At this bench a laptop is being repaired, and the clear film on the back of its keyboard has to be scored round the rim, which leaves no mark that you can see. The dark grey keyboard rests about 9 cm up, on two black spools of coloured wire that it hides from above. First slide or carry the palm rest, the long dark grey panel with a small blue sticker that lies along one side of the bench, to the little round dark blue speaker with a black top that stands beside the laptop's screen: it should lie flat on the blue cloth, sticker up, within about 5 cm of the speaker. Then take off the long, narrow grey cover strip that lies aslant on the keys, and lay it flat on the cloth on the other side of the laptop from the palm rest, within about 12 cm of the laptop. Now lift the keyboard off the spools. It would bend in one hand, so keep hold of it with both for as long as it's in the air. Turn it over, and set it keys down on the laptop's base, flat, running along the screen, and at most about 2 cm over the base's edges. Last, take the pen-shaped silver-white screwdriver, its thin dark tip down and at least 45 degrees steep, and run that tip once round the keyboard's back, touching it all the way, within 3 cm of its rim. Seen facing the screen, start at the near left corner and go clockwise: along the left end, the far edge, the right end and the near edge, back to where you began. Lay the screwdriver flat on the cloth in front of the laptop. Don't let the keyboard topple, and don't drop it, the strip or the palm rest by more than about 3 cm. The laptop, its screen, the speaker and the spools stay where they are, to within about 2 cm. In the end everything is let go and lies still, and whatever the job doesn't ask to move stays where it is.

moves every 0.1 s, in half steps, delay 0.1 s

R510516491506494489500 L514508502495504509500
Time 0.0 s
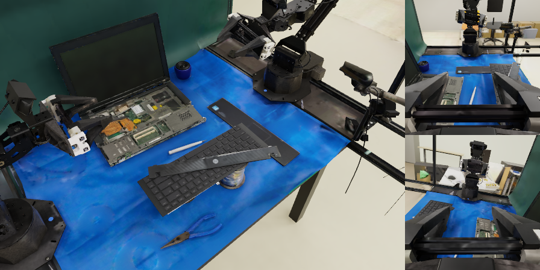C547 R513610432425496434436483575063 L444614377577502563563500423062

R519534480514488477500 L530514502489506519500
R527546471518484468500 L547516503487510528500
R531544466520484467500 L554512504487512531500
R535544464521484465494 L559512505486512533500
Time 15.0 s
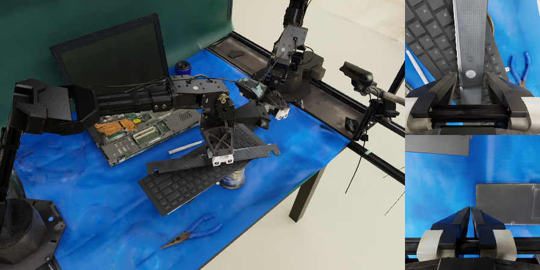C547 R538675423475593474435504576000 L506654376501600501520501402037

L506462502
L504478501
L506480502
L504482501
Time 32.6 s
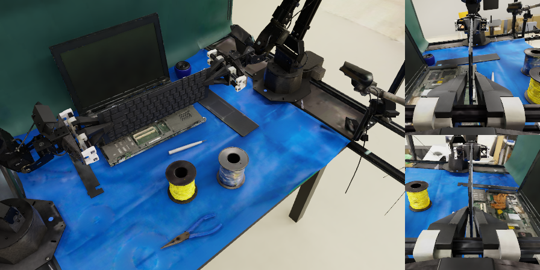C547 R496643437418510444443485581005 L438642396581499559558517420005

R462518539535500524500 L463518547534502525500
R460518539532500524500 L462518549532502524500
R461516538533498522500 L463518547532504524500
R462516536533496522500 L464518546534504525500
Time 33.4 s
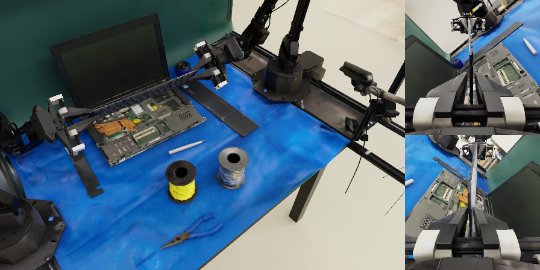C547 R484650451418513445451435558005 L425648410585503553538567436005

R473524527539484509500 L475528534522516536500
R473526527540484508500 L476530532519516537500
R476530522541484503500 L477530530518516538500
R480532517543482499500 L480534525514518540500
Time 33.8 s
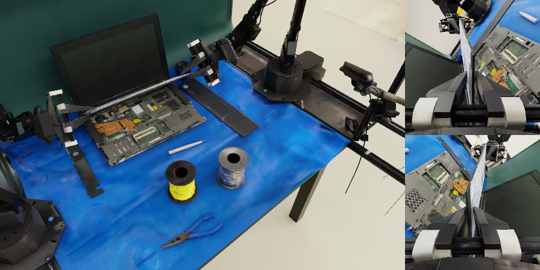C547 R480653456420520443452422539006 L421652415587512548519580444006

R484536513542482493504 L485538518510518542504
R487538513542484490500 L487540515505516544500
R490536509540484489504 L490538512503516544504
R492532506539484488500 L494536511501516543504
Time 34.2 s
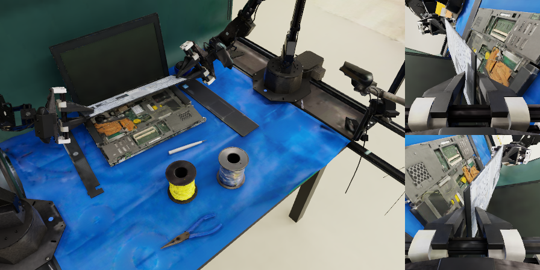C547 R478660459428539443446416511013 L417658419585533541491586449012

R495530503534486487504 L498532506499514538504
R497526497529490487500 L502528501497510532504
R498522496523492491504 L504524501497508526500
R498512496515494494500 L504514501499506517504
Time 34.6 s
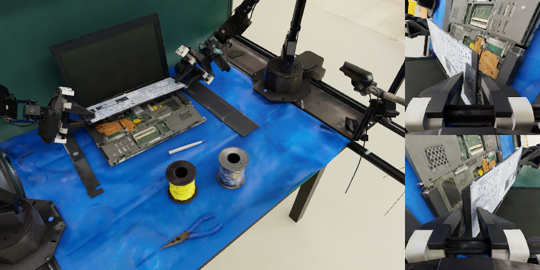C547 R478665460434553447440420494017 L416663419580548536474582450017

R497508495511494496504 L505512504497504513500
R495508496508496496500 L504514501497504513500
R495512496509496495500 L504516501497504513504
R495516493509496495500 L504516501495504512500
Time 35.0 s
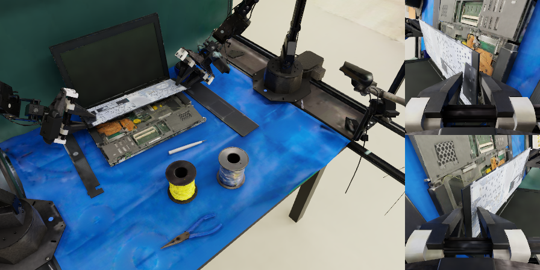C547 R478667460437559449438423487018 L416666419577554534466580450019

R495512493507496495500 L506510502496502507500
R497506495 L506506502
R494502495501498498504 L507504504
R495502493 L506502502
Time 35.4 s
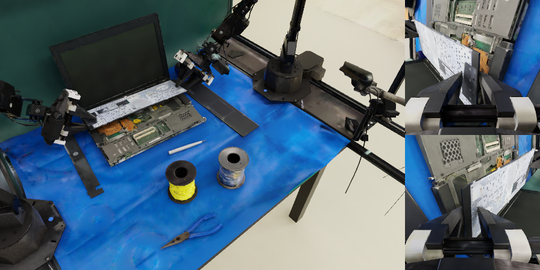C547 R478669460439562450437424484019 L416667419575557532462578450019

R495500493 L507502504
R495500493 L507502504499500502504
R495498493 L507502504
R495496493 L506500502
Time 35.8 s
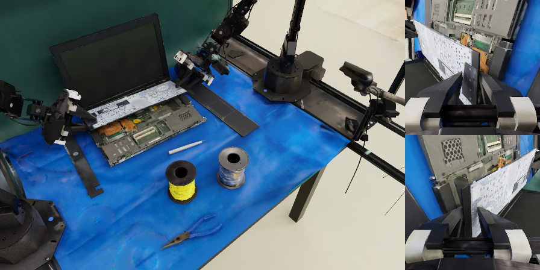C547 R478669460440562450436425483019 L416668419575558532461577450020

R495496493 L506498502
R496496492 L506498502
R496502492 L507504501
R498508493 L507508501
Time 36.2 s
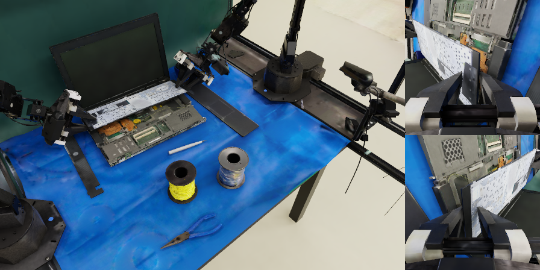C547 R478670460440563451436425483019 L416668419574559532461577449020

R499508492 L507510501
R501510490 L508512499
R502512488 L511514496
R500508487 L511510496
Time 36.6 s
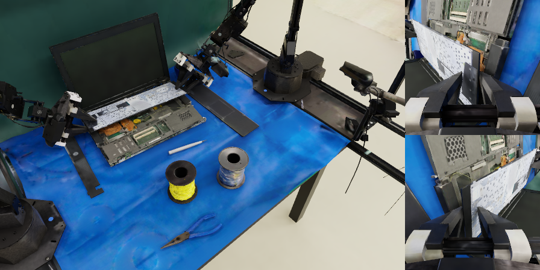C547 R478672460440563451436425482019 L416670419574559532460577450020

R500508487 L513508497
R502508488 L513510497
R502510488 L513512497
R503512487 L513512497
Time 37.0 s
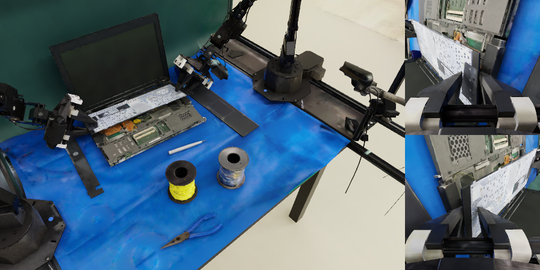C547 R477674460439563451437425482019 L415673419574559532460577450020

R500500500500500500500 L500500500500500500500
R500500500 L500500500
hold
hold
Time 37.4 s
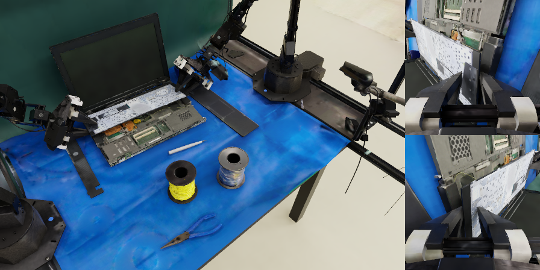C547 R477674460439563451437425482019 L415673419574559532460577450020

hold
R500498497500500500514 L503496500500500500514
R497496497500500500507 L503494503500500500507
R506496502 L494494501
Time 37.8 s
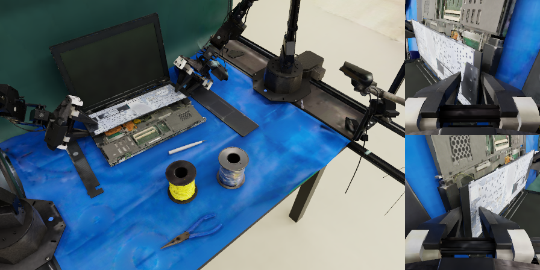C547 R477674460440563451437425481029 L416673419574560532460577450029

R514498512 L485496493
R522496518 L475494490
R528496523 L467494486
R531490526 L461490481
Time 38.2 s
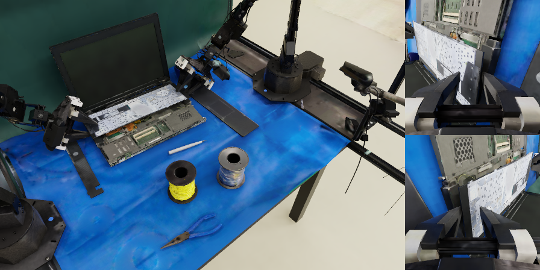C547 R479674460440563450437425480026 L415673418574560530459576450027

R532486527 L463484479
R530468530500506503500 L483466480510504503500
R527454533503510505500 L502454478518512507500
R522444539511516515500 L527458481527520512500
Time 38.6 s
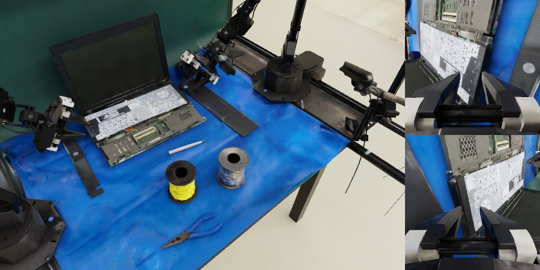C547 R484669465438562452439423480026 L411669415574560532456578454027

R520442545519520521500 L544466485533524514500
R522442552522524524511 L557478485534526515500
R522440555522524524511 L560482490534526515500
R522438555521526525515 L560490493533526517500
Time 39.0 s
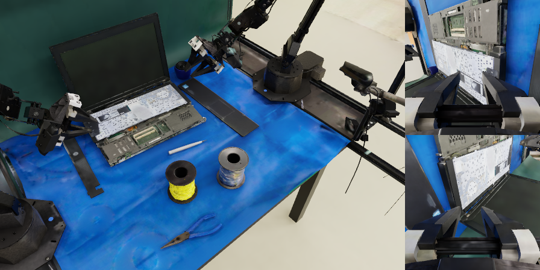C547 R486658472425557467448418475036 L421664412574560531443580479027

R524440556521526525509 L562492497533526517500
R522450549517524520505 L567498498533526517500
R518458544514520517500 L568500502533526517500
R511480530506514508500 L569504505530524517500
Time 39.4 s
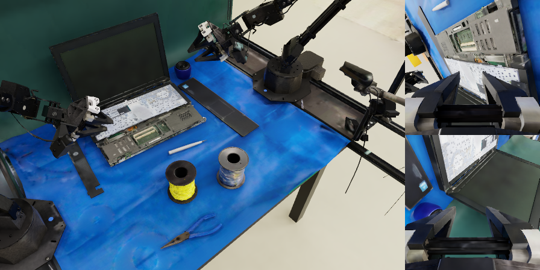C547 R489648478415549481457414471045 L431664412573562530435576503027

R506498518502510501500 L572504508530524517500
R504508511500506497500 L571506512530524517500
R505510507 L571506512530524517500
R505510507 L571506512531522516500
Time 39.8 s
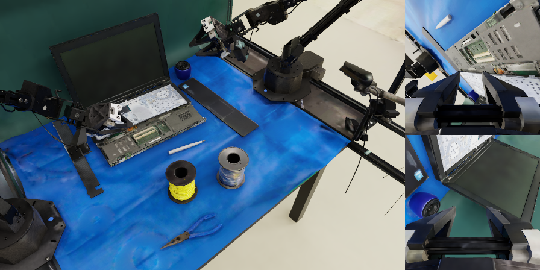C547 R490645481413547486459414469045 L445665411571564529430566527027

R503508505 L569508511531522516500
R502508504 L572506510531522516500
R502506504 L572506510533524514500
R501504506 L572506510534524515500
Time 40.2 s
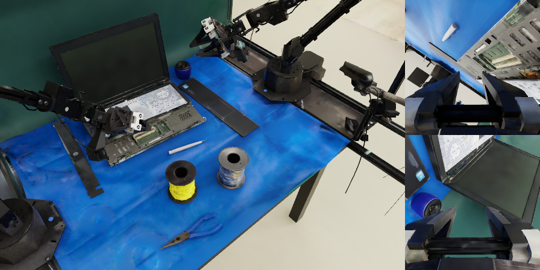C547 R490646481413547486458414470045 L460667411569565530431549553027

R500504503 L572504510534524515500
L574502512533524517500
L574500512533524517500
L574500512536526517500
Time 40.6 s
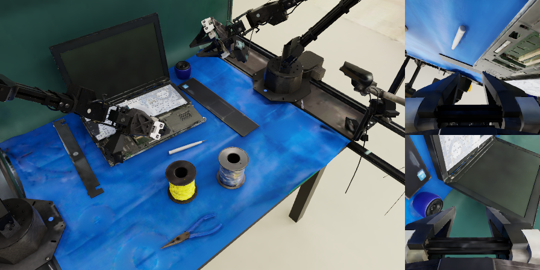C547 R490646481413547487458414471045 L472668412568566531436533570027

L571498512534524515500
L545496511524514509500
L538498511519512508500
L534498513518510510500
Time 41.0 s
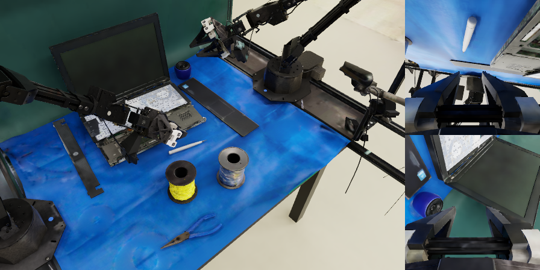C547 R490646481413547487458414471045 L484669411567566533445515583027

L535500511518512510500
L532498508518512507500
L524500509513508506500
L515502510509504505500
